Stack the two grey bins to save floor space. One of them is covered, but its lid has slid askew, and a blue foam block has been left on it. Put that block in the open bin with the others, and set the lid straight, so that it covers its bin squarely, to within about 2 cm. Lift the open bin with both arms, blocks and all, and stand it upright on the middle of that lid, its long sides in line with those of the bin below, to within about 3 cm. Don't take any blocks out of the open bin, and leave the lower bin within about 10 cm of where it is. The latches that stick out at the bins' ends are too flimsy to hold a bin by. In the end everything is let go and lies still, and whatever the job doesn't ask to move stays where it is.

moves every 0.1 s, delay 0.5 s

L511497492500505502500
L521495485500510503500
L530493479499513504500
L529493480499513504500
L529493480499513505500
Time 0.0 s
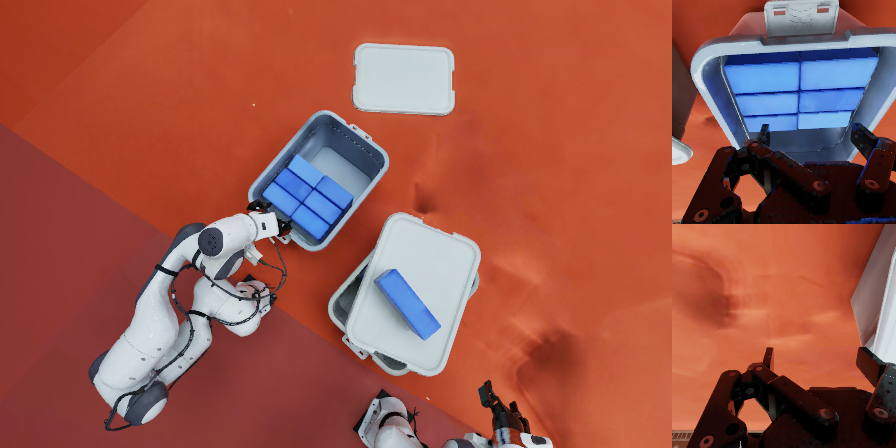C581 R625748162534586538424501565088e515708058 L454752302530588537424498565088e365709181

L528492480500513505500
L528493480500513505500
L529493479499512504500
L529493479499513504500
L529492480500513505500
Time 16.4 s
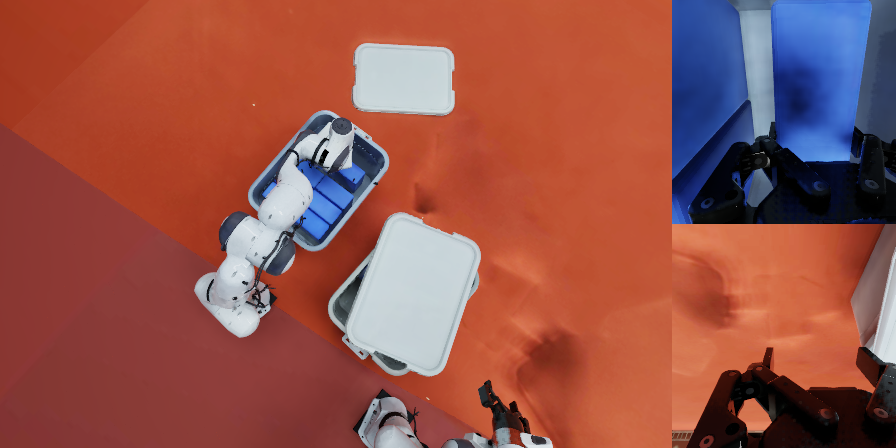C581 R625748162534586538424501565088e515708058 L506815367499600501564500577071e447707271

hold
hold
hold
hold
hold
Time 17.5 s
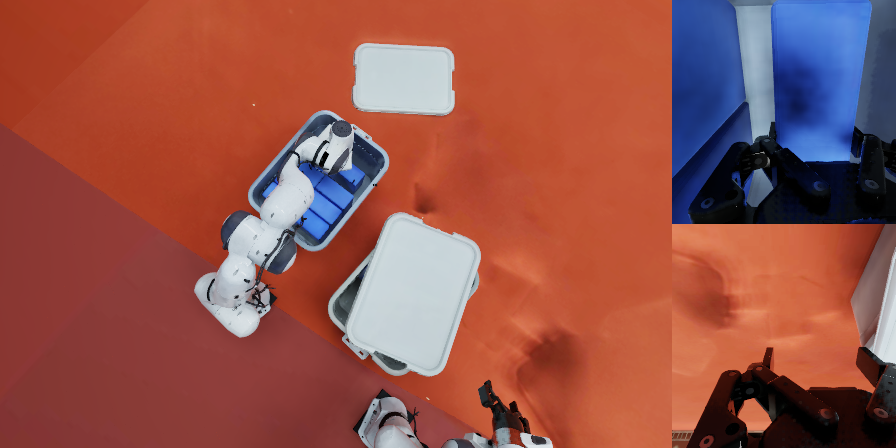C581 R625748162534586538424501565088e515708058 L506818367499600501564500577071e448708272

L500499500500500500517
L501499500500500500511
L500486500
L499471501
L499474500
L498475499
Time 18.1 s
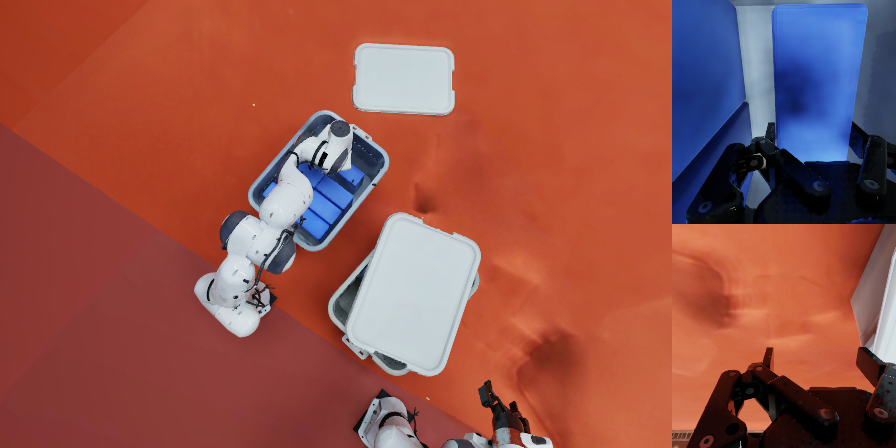C581 R625748162534586538424501565088e515708058 L506817367500600501564499577086e447707271

L499477500
L499464500
L498471500
L499477500
L500476501
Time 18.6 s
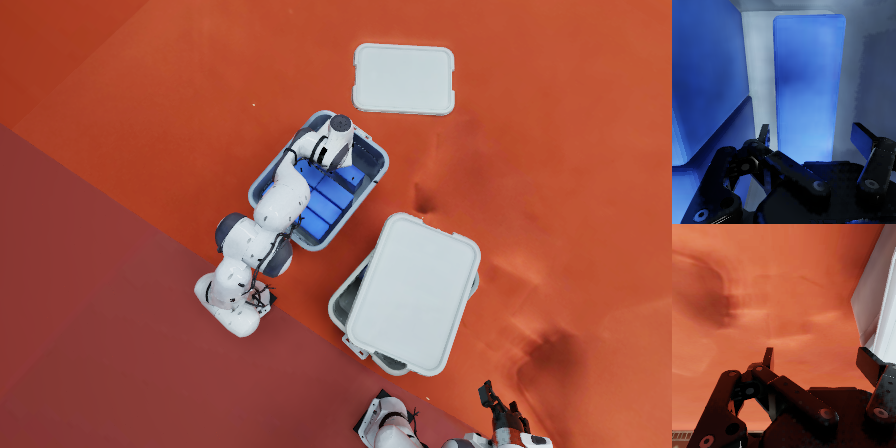C581 R625748162534586538424501565088e515708058 L506808367500600501564499577088e445705270

L500462500
L498472499
R500501504499497500500 L499478496499498501500
R499502507498493499500 L501477493
R499503510497491500500 L502463491500498500500
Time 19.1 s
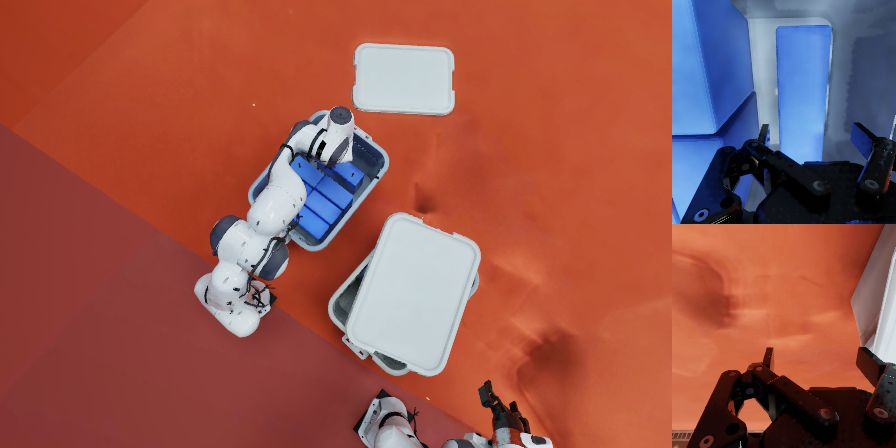C581 R625748162534586538424501565088e515708058 L506793367501600501564499577088e443702267

R500501506498495500500 L500473493
R501502508497493500500 L501484486500498501500
R499503512496488499500 L504486479500497501500
R499504511497491500500 L504484480
R501503511498491500500 L501486478500498500500
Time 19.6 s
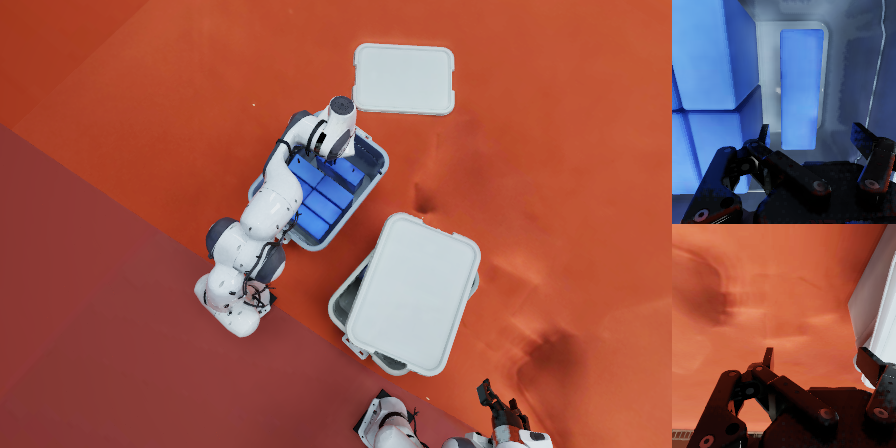C581 R625749164532587539419503559088e517707058 L506776365500600500562500579088e441699264

R500503511496488498500 L502496475500497500500
R498505517495485499500 L506498466
R500505518495485499500 L506495464501498500500
R500504516495485500500 L503499466500497500500
R500504515496485499500 L504502468
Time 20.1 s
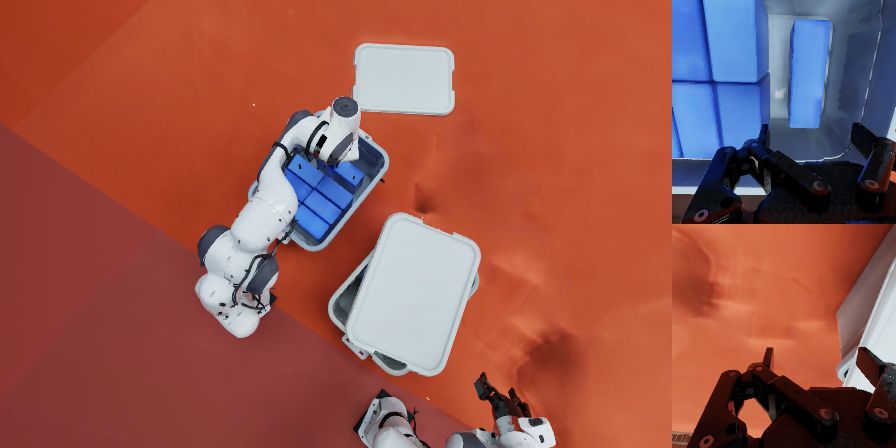C581 R624750168527588538412506547088e524702058 L507768357500600500559500581088e438694259

R499504515495485499500 L505501466501498500500
R499505515495486499500 L505500466501497500500
R499505515495486499500 L504500466
R500504516495485499500 L505500467500498500500
R500505515495485500500 L505500467
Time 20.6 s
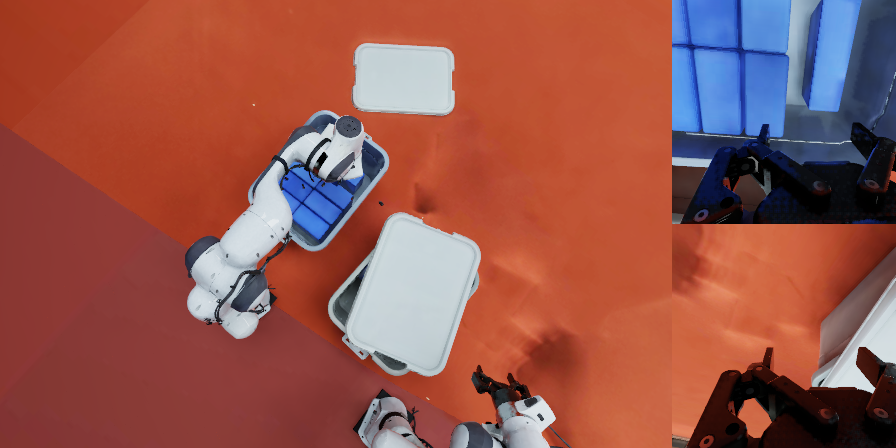C581 R623753176518591536402512518088e535696061 L510767339500600500556500583088e432688249

R500504516495486500500 L505500467500497500500
R499504516495486499500 L505500467501497500500
R498504516495485499500 L504500467
R499505515495485499500 L504500466501498500500
R500504515495486499500 L504500467500497500500
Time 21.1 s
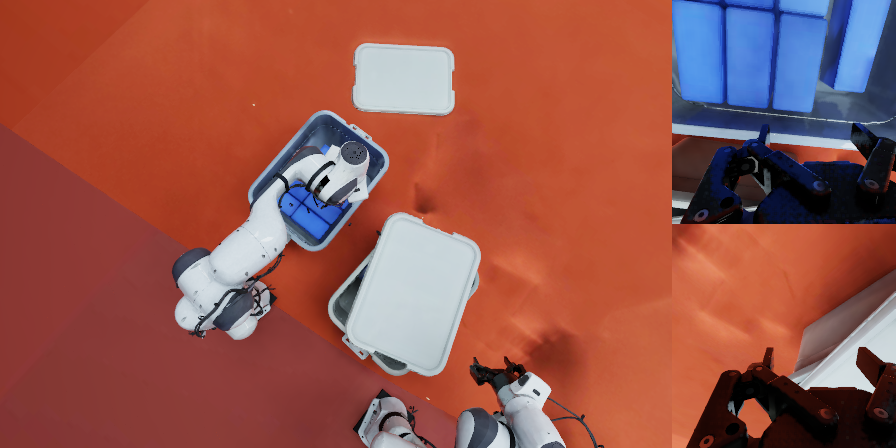C581 R622756184510594532402514490088e546690066 L513767321500600500553500585088e426684240

R500504516495486499500 L505500467
R499504515495485499500 L506500467500498500500
R500505515495485500500 L505500466500497499500
R499505515495485500500 L505500466
R499504517495486499500 L505500466500498499500
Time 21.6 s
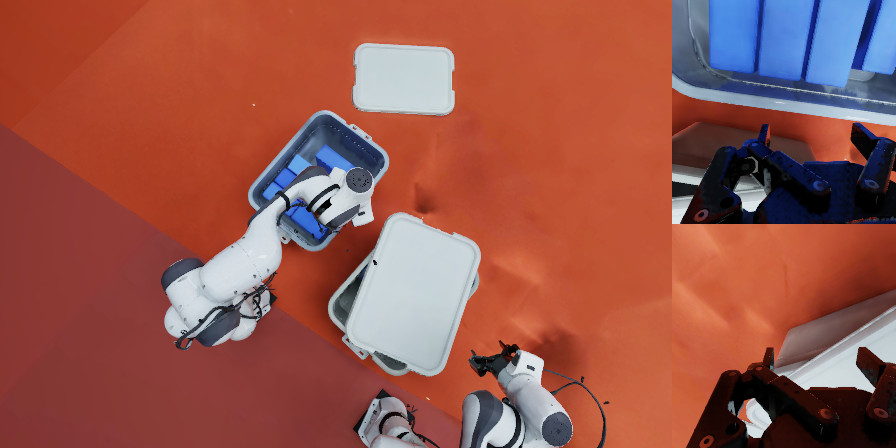C581 R621759191505596526407514465088e553686074 L516767305499600500549500587088e421682234

R499504517495486499500 L506500465500497500500
R499504516495485499500 L506500466
R500504515495485500500 L505500466500498500500
R499504516495486500500 L505500466500497500500
R499505515495486500500 L505500467
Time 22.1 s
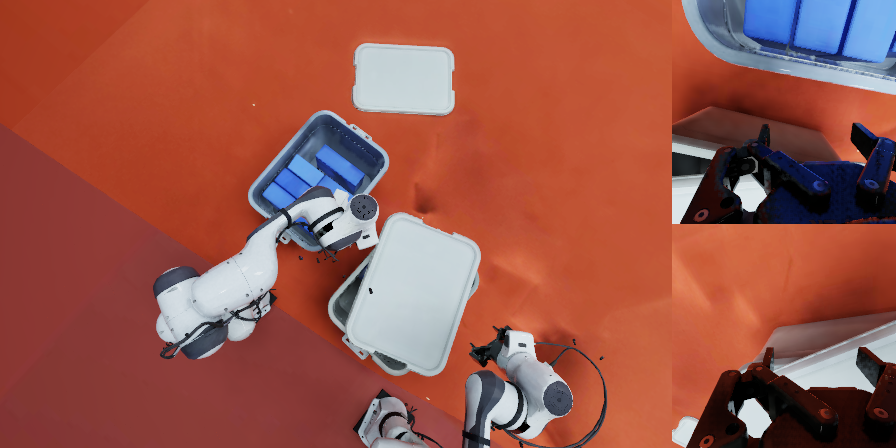C581 R620762199501599517422511438088e560683086 L519766286500600500546500589088e415681228

R499503510497492500500 L503500480
R500501508498493500500 L502500484499498499500
R500501507498492499500 L502500483
R499502509497492499500 L503500479
R500503507497494500500 L502500485
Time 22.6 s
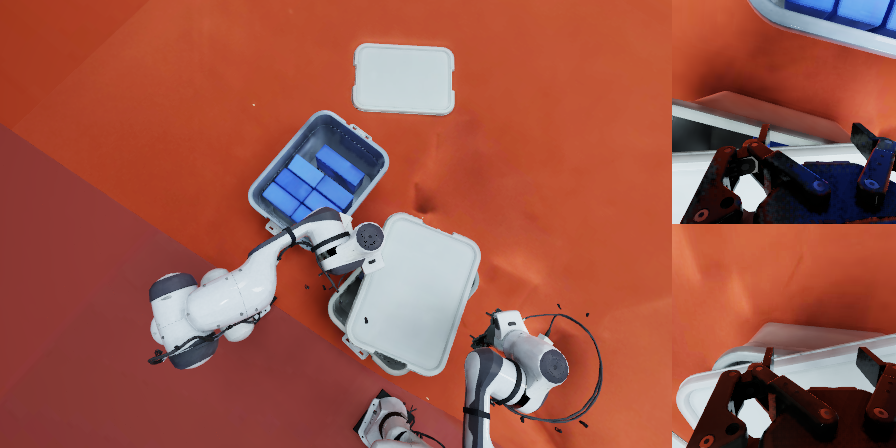C581 R620764206499600509440507420088e564681097 L522766270499600501543499590088e412681224

R501501505498496500500 L502500491500499500500
R501500504499496500500 L501500491
R499501504499496500500 L502500489
R499501504499497500500 L501499491500499500500
R500500503499497500500 L500500493
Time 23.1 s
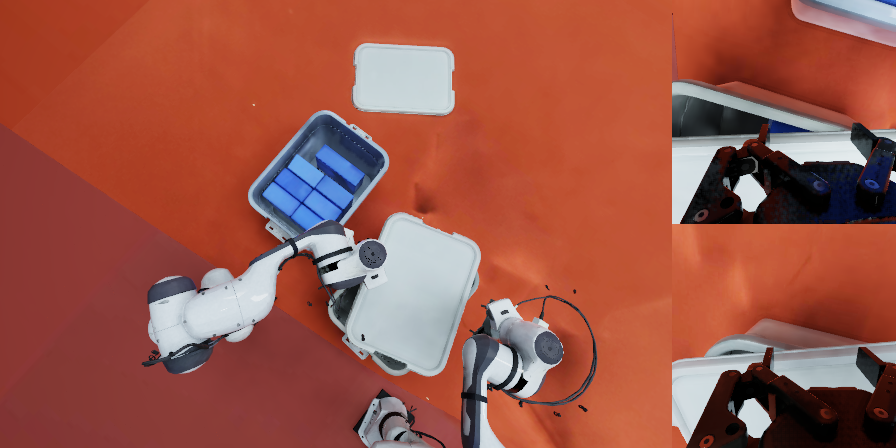C581 R620766211499600504453503412088e565681104 L523766260500600501541500591088e410681222

R500501504499497500500 L500500492
R500501503499497500500 L501500491
R500501503 L500500495
R500500501 L500500498
hold
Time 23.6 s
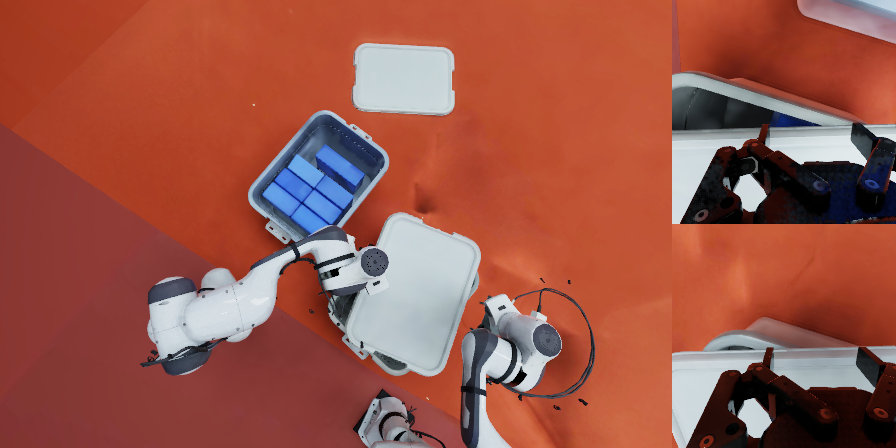C581 R620766212499600502459502409088e565681107 L524766256499600501540499592088e410681222

hold
hold
R501511499 L498511500499499500500
R502523498 L496523500
R502530498 L498529501
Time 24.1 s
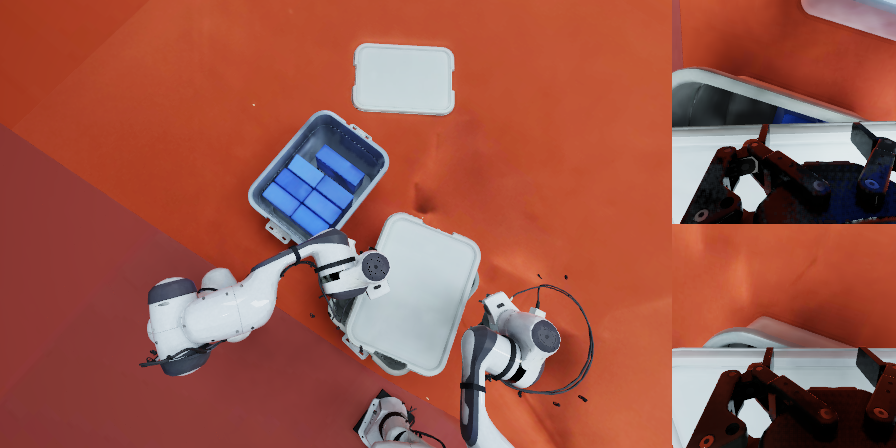C581 R620766213500600501461501408088e565681109 L524766254499600501540499592088e410681221

R501527500 L500527500
R499519501 L503519499
R498516502 L504517498
R495509502 L507509498
R493504503 L508504497
R492500504 L509499497
R492499503 L508500497
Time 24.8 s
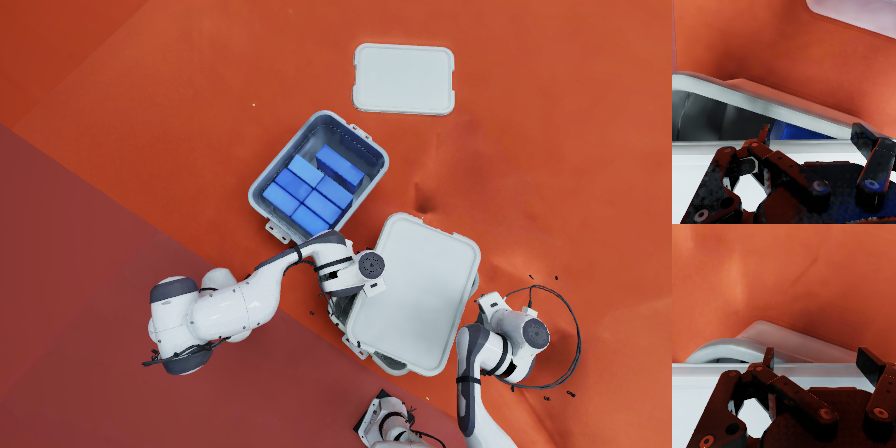C581 R620778213499600501461500408088e566682110 L523778254499600500539500592088e412681222

R492500498500503500500 L505501501500502500500
R491500493500504500500 L503500504500504500500
R483500485500508500500 L502499510500508499500
R477499481500511500500 L502499515500511499500
R473498478500513500500 L503499516500513499500
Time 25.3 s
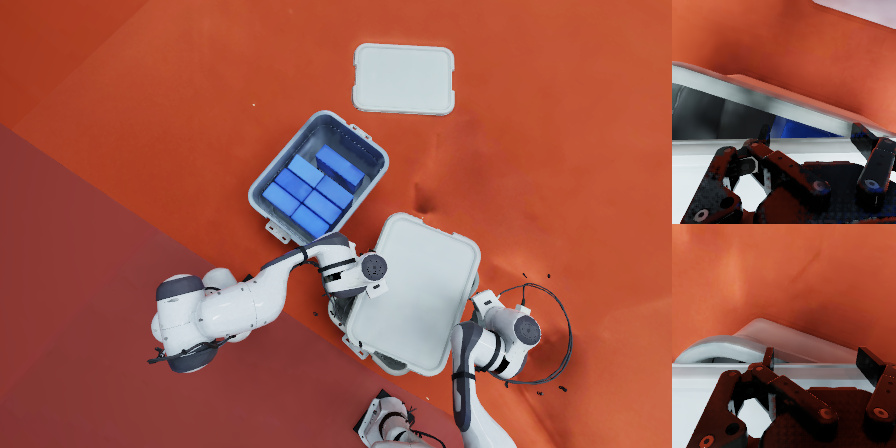C581 R617780214499600501461500408088e566682110 L526780253499600500539500592088e414681223

R475499481500512500500 L504500514500512500500
R480499485501509499500 L504500509500509500500
R483500490501507499500 L504500507500508500500
R485500491501506500500 L505499505500507499500
R487500493500505500500 L505499504500505499500
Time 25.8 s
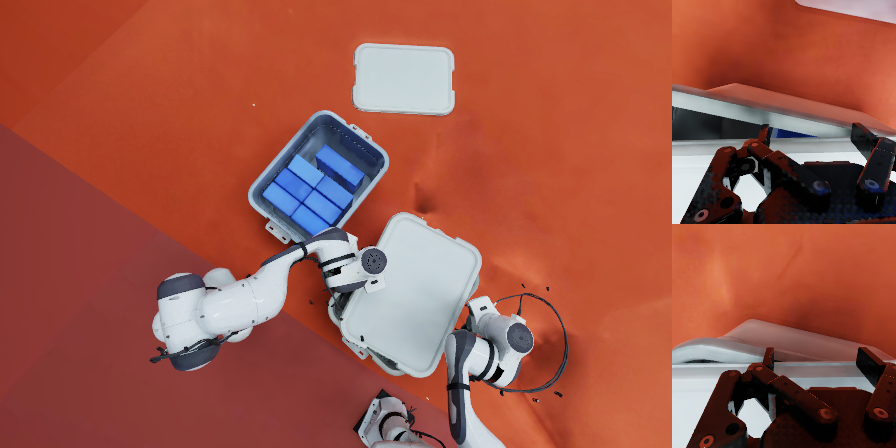C581 R610780207499600500447500415088e564681103 L525780259500600500553500585088e415681224

R489500495500505500500 L505500503500504500500
R490500496500504500500 L504500502500504500500
R492500498 L504500501500503500500
R492499498501503500500 L504500500500503500500
R491499497501503500500 L504500501500503500500
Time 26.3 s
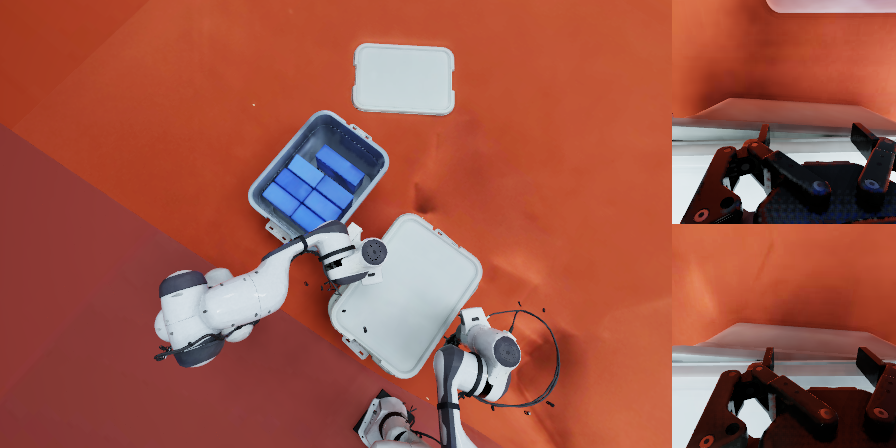C581 R603780200499600500437500423088e562681094 L526780264500600500563500578088e417681226

R490500497501503500500 L504500501500504500500
R492500498 L504500500
R495500501 L503499499
R497500502 L503500498
R497500502 L503500498
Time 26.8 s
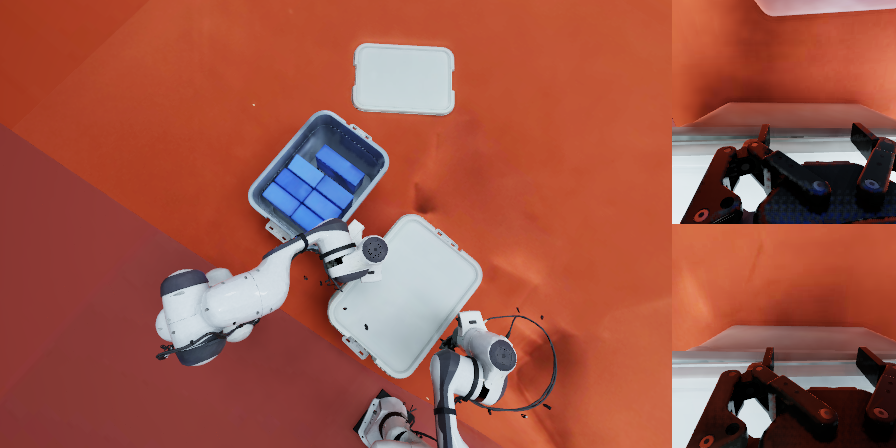C581 R600780198499600500433499426088e561682091 L526780265500600501567500574088e417681226

R497500502 L503500498
R497500502 L503500498
R497500502 L503500498
R497500502 L503500498
R497500502 L503500498
R497500502 L503500498
R497500502 L503500498
R497500502 L503500498
R497500502 L503500498
R497500502 L503500498
R502495497 L498495502
R507489493 L494490507
R502475497501504500500 L490477512500497499500
R494467503502506500500 L488468514499495499500
R482470514503508500500 L487471518499491499500
R478480517503510500500 L486480521500489499500
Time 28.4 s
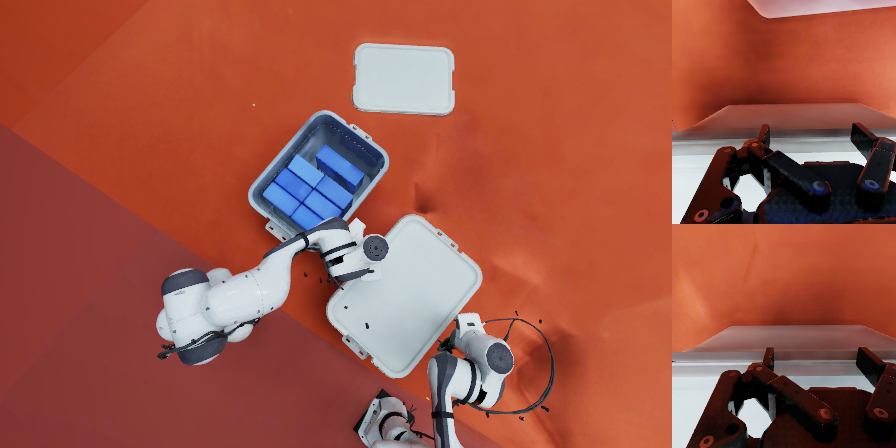C581 R599780197499600500431500427088e560682089 L526780266499600501569500573088e417681226

R477489519503511500500 L484490526500488498500
R475492521503510500500 L483490526500488498500
R475496522503510500500 L482493528500488498500
R475499523503510500500 L482497528500489499500
R475500523504510500500 L482501527500489499500
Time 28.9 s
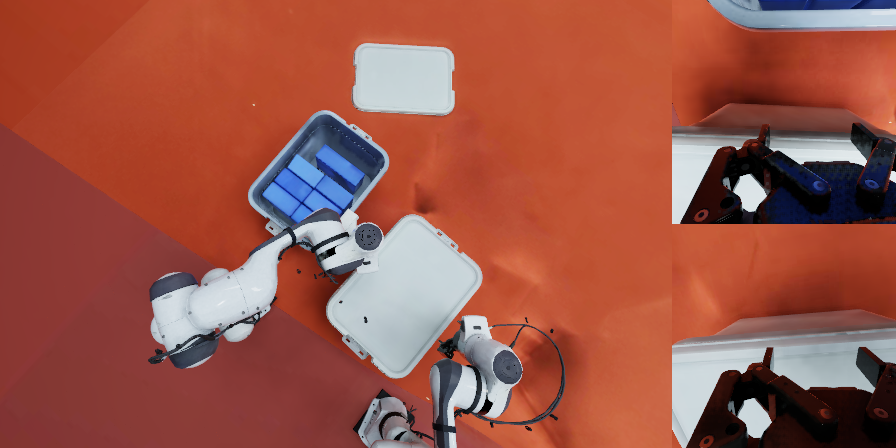C581 R594767201499600506423503436088e558682086 L521768274502600500560499580088e412681225

R475500522504510500500 L483501528501489498500
R475500522504510500500 L482501528501489498500
R475501523503510500500 L481501529501489498500
R475501523503510500500 L482501529501489498500
R475500523503511500500 L482500529501489498500
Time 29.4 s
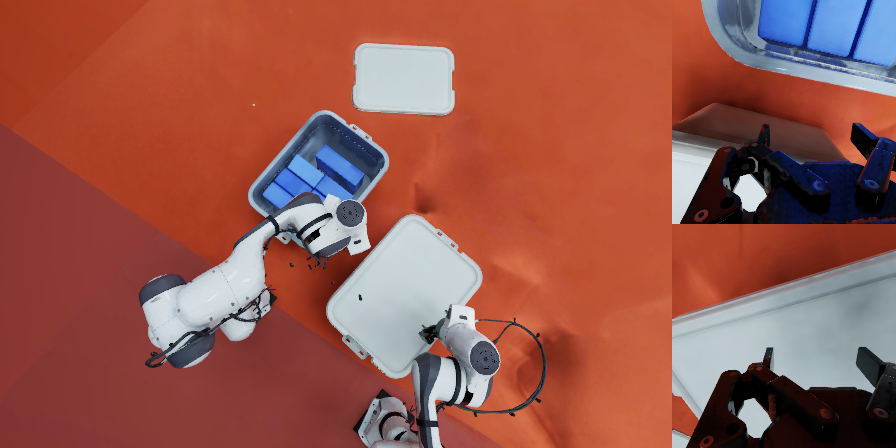C581 R580764213500599512413506452088e557682089 L512765289505600501541497591088e408681224

R475499522504511500500 L482501528500489499500
R475500523504510499500 L482500528500488499500
R476501523504510499500 L483501529501488499500
R477501523503510499500 L484500529501489499500
R477500523503510500500 L483501529500489499500
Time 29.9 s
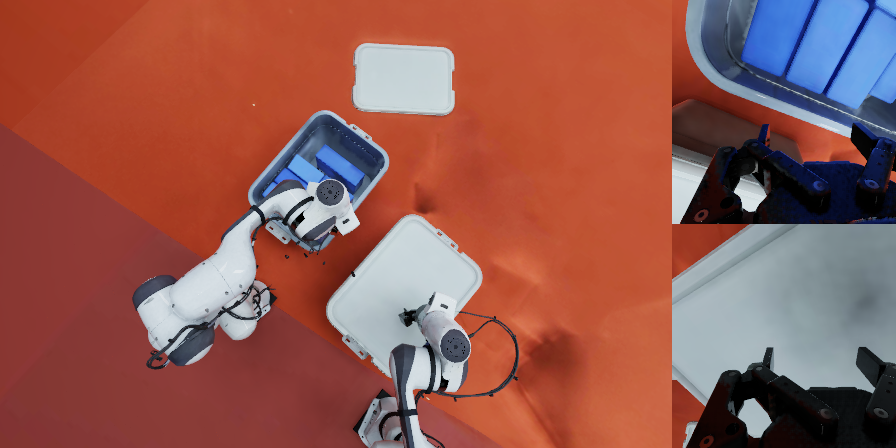C581 R568765224502598517406508468088e555681095 L504765302508600503523495597088e407681225

R477499523504510499500 L482500530500489498500
R477500523504510499500 L483501529500489498500
R476500523503510499500 L484501528500489498500
R477500524503510500500 L484500529500489498500
R477499525504510499500 L484500529500489498500
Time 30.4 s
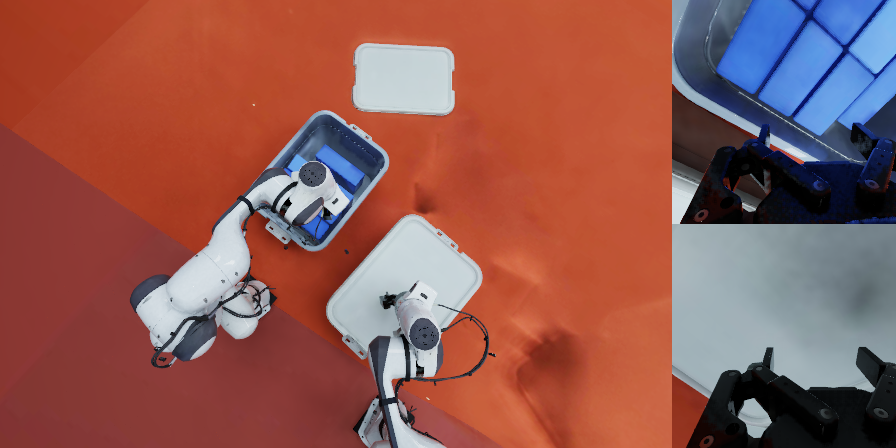C581 R552765237506597524401509489088e554681103 L495765318511599505500495600088e407681227

R477500523504510499500 L483500528500489499500
R476500523504511499500 L484501528500488499500
R477500524504511499500 L484501530500488498500
R477500524503510499500 L483501530500489498500
R476500523503510499500 L482500529500489498500
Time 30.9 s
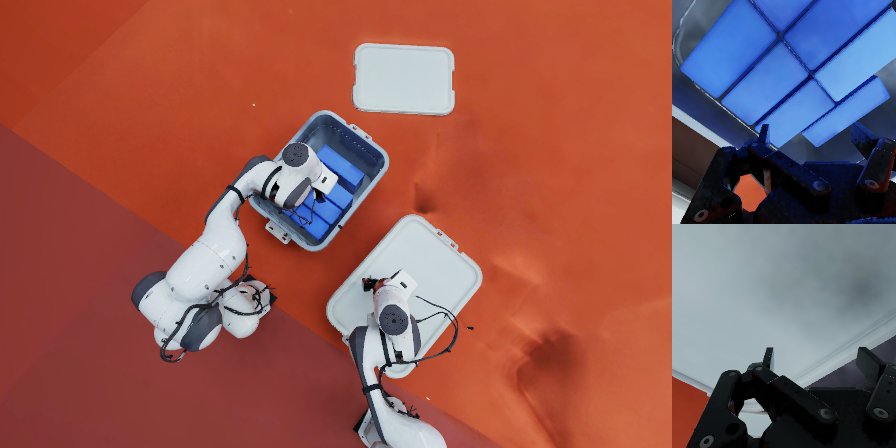C581 R539764249510595529401508507088e553682114 L486765333513599508479495598088e409681231

R476500524503510499500 L484501528500489498500
R476501524504510499500 L484502528500489498500
R476502524504511499500 L483504529500489499500
R478503524504511499474 L483504529500489499474
R477503524504510499474 L484504529500488498474
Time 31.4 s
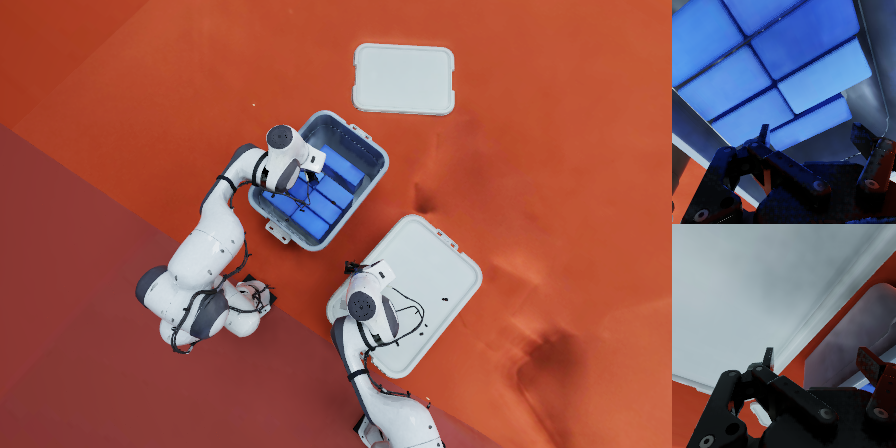C581 R527765259515594532403507525088e552684125 L478765346514598510461496592088e412681235

R477504524504510499476 L483504529500488498477
R478505523504510499487 L484505527501489498487
R487503515502506499500 L491503517500494499500
R490503513502505499500 L492504514500495499500
R492501512502506499500 L491503515500494499500
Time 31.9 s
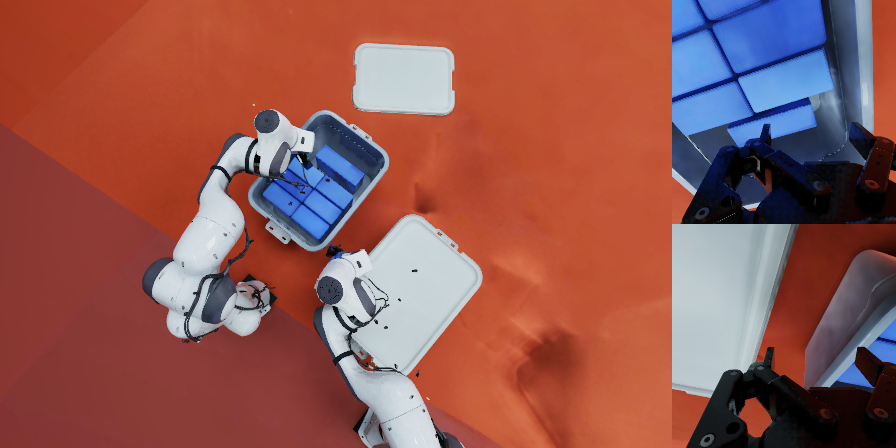C581 R513766271521591535410504543081e549690139 L469767361515598513443497582080e415683242

R487504513502506499500 L488504517500493499500
R491504511502505499500 L493504511500495499500
R497501510502504499500 L496502509500497500500
R497500507501503499500 L495502508500497500500
R495502506501502499500 L494502508500497500500
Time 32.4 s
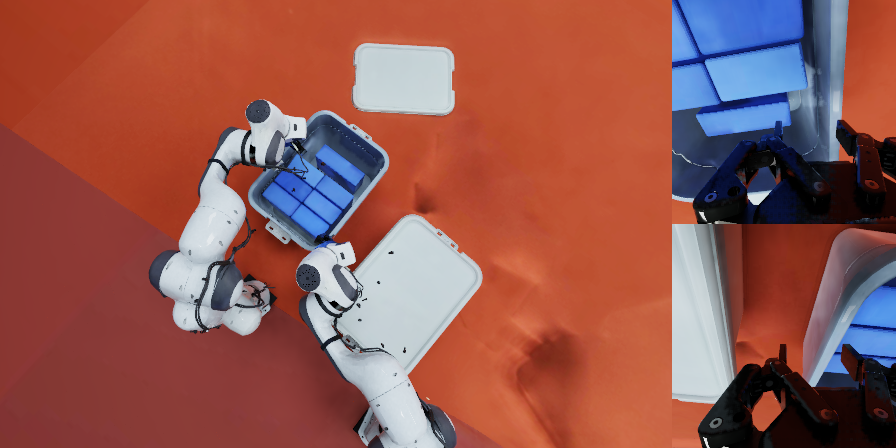C581 R503769280526590536417502556062e544698150 L463769372515597517430499571062e418684248

R496501507501502499500 L495502507500497499500
R498501506501503499500 L496501506
R497501506501503499500 L495502507500498500500
R497501506 L496502507500497500500
R499500504 L497501505
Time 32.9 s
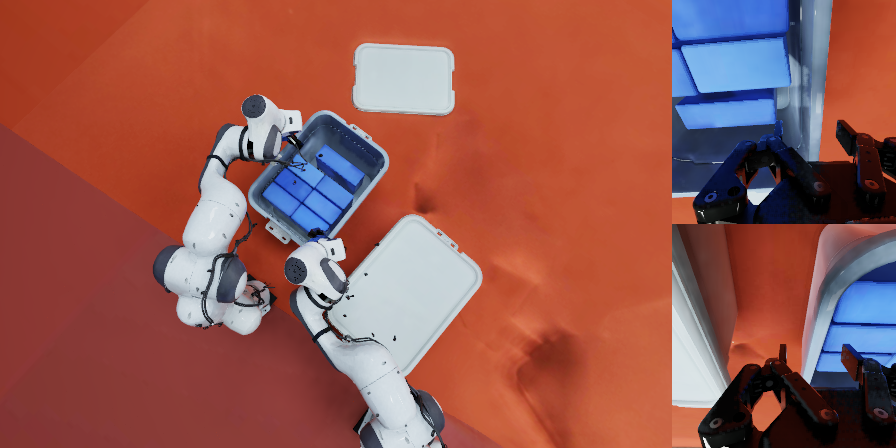C581 R498771284528589536421501561062e541703156 L460770377515597518425499567062e419686251

R502499503 L499500502
R503499501
R502499501
R502499501
R502499501
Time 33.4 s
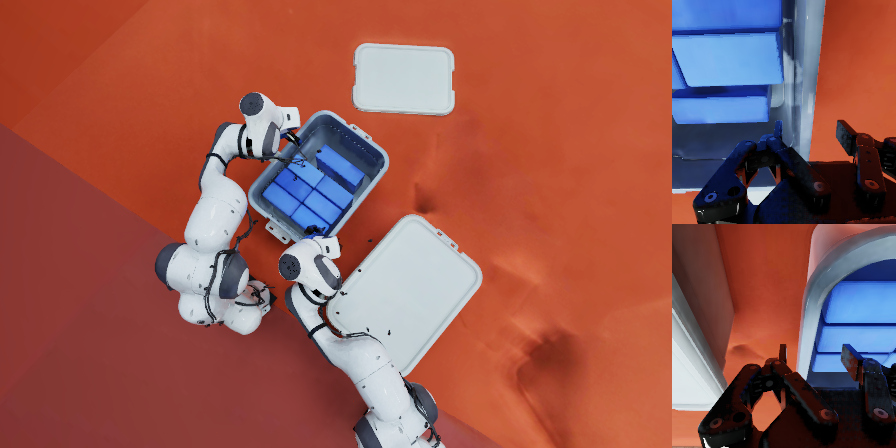C581 R496772286530589536423500563062e538706158 L458771379515597518423500563062e420686252

R502499501
hold
hold
hold
hold
R505511504501501500500 L500512503
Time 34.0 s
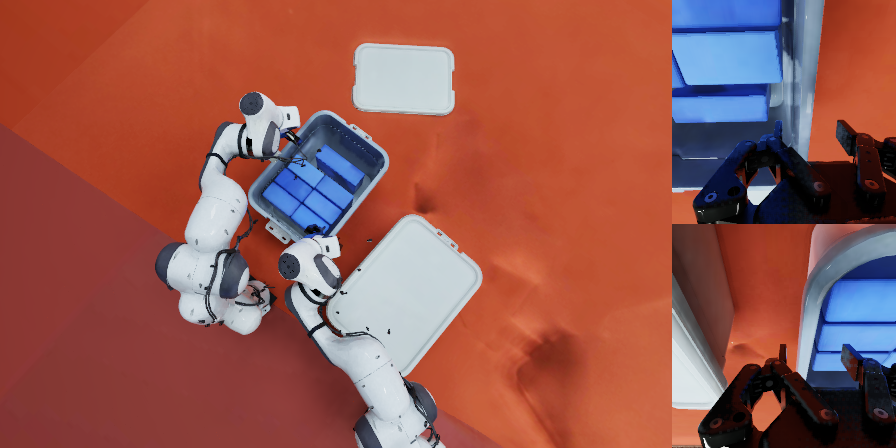C581 R497772286530588536423501563062e538707159 L458771379515597518423500563062e420687253

R509523507 L500524506
R509529510501500500488 L502531508500500500488
R508525510500500501488 L504528507500501500488
R506519509500500501490 L504521505501501500491
R506519509 L503521505
R503513506501500500460 L502514502501500499460
R501504502501500500460 L502505501500500499460
R499498499500500500460 L500498500500500500460
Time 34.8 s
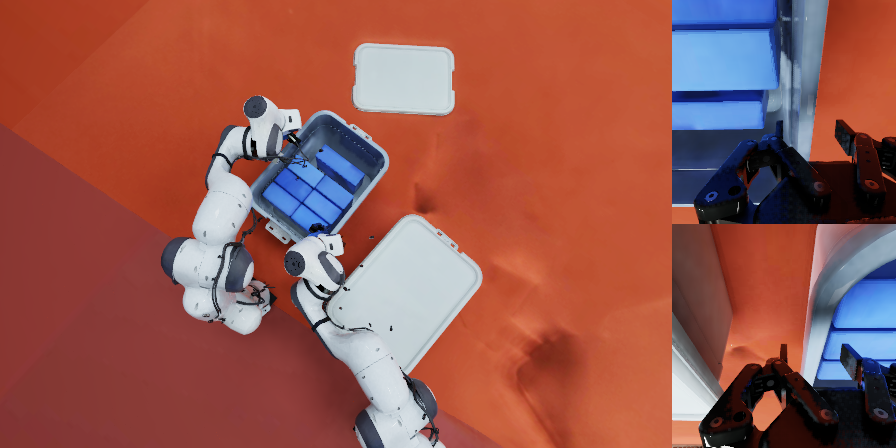C581 R500781290531588536423501564050e539709161 L459781382514597517423500563050e422688257

R500499499500500500464 L500499499500500500461
R501501499500500500474 L500501499500500500471
R502502499499500500478 L498501502501500501478
R502502499499500500478 L498501502501500501478
R502502499499500500478 L498502502501500501478
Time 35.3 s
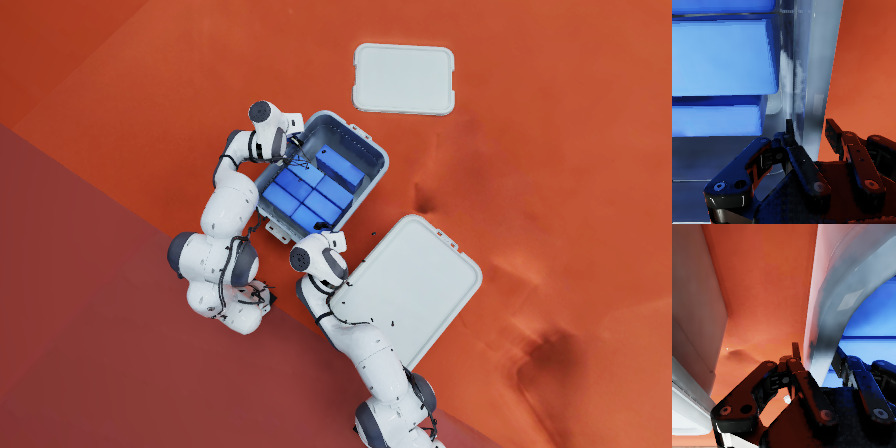C581 R502786292531588537423500564027e539711163 L460787383515597518422500563030e424690259

R502492499 L498491502
R502481499 L498481502
R502466499 L498465502
R502453499 L499451503
R502456499 L499455503
R502468499 L499468503
R501485500 L499484504
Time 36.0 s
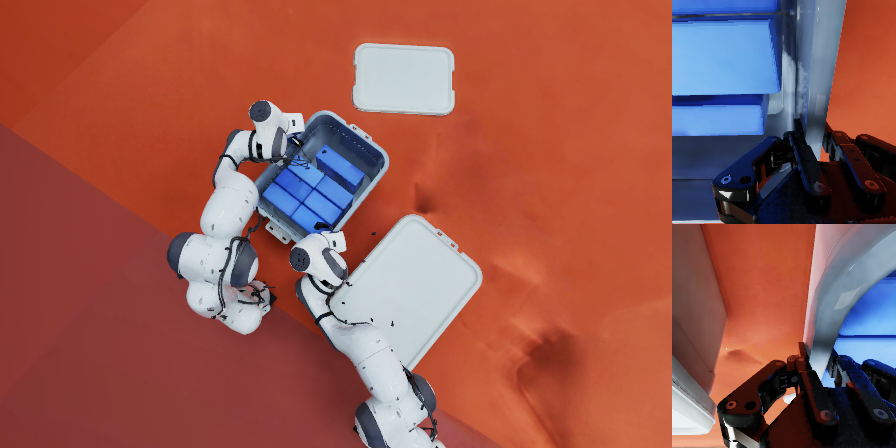C581 R502785292530588536423500564023e539711163 L460786382515597517422500563023e424690259

R502491501 L499489505
R502493501 L499491504
R502492500 L499491504
R502491500 L500490504
R502492500 L500490504
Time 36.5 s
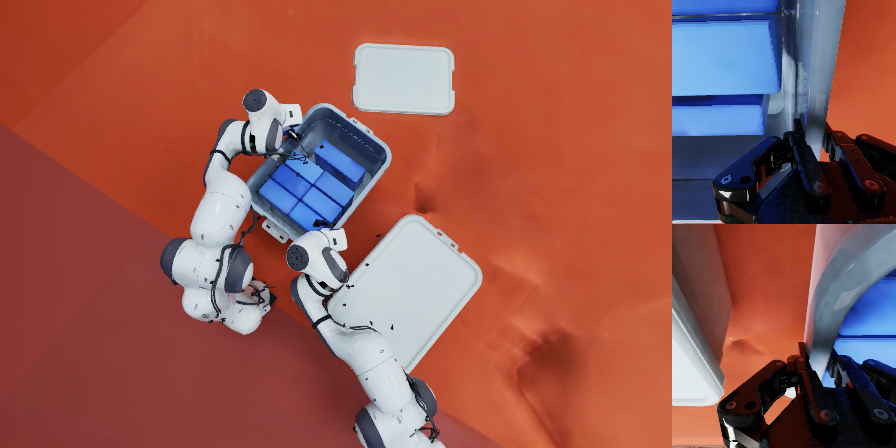C581 R502771292530588536423500564023e539709161 L460772382515597517422501563023e422688256

R501495500 L499493503
L498498503
L498499503
L499498503
R501499499 L499497503
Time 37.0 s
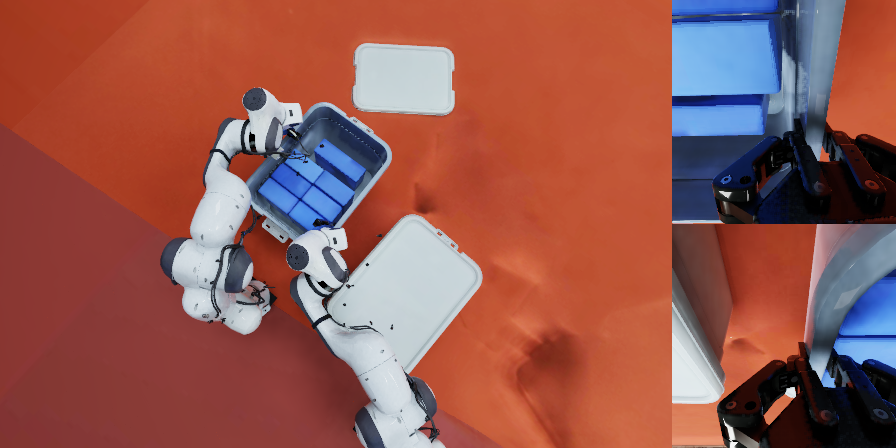C581 R502770292530588536423500564023e539709161 L460771382515597517423500563023e422688256

R501499499 L499497503
R501499499 L499497503
R501499499 L499497503
R501499499 L499497503
R501499499 L499497503
R501499499 L499497503
R504484495 L502483499
R507470491 L505469495
R510452485 L509450490
R511445482500501500490 L510445487500501500490
R510446482 L511445487
R511447483 L510446488
